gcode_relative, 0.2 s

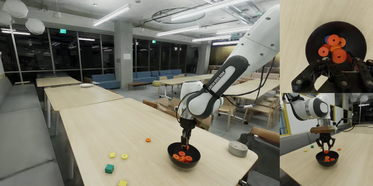R 472 -37 108, -1 -2 -100, -25 97 -2, 35. Camera 200 578 550, 69 -69 -24, -71 -71 1

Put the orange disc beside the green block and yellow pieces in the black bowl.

G91 G1 X-3.1 Y-3.4 Z-3.2 A0.0 B0.0 C0.0 S0.0
